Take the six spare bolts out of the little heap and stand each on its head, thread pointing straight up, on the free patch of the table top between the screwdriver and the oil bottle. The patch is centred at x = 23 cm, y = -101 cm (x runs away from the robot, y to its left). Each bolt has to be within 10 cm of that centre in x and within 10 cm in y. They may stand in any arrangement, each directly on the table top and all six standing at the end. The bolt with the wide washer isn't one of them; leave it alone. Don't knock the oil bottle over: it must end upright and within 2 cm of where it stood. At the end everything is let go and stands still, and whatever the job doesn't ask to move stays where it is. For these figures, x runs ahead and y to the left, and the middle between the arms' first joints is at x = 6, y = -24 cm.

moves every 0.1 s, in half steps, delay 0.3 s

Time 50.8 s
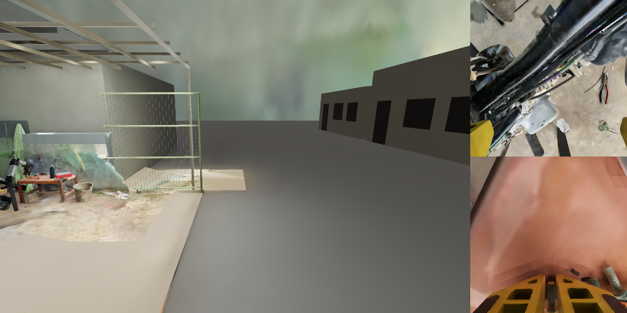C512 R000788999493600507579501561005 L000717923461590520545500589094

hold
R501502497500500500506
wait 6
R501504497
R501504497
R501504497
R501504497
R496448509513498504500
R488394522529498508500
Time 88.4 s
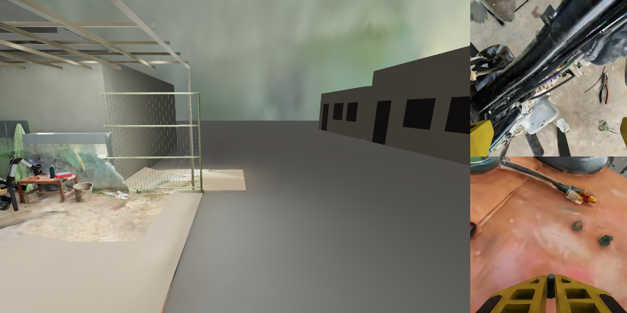C512 R000775999466558574585485550005 L000717923461590520545500589094

R546502494543520523500
R528488502530512514500
R514456515526504503500
R508472512516502501500
R504480507512500501500
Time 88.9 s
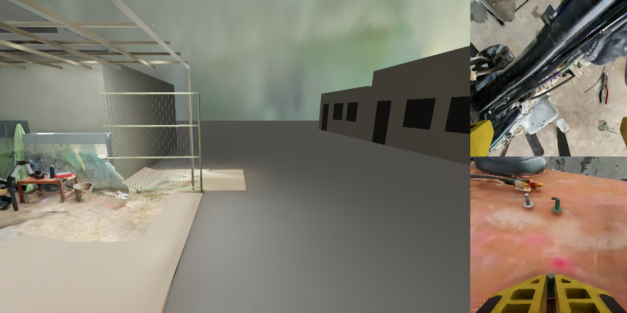C512 R000785999473533590595494531005 L000717923461590520545500589094

R503488505508500503500
R507494510501504502500
R513500516496508502500
R513500516495508503500
R515500512495508503500
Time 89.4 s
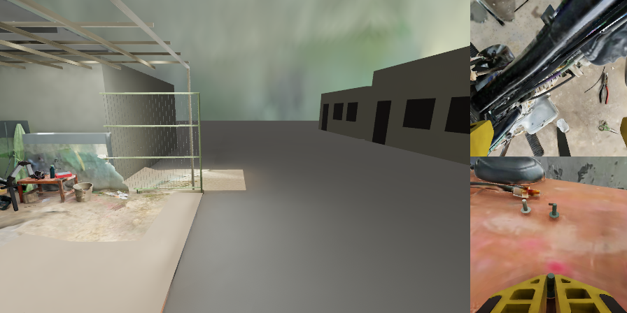C512 R000785999472530591595493531005 L000717923461590520545500589094

R513500507496508502500
R512500505496508502500
R511500504496508502500
R511500504496508502500
R511500504496508502500
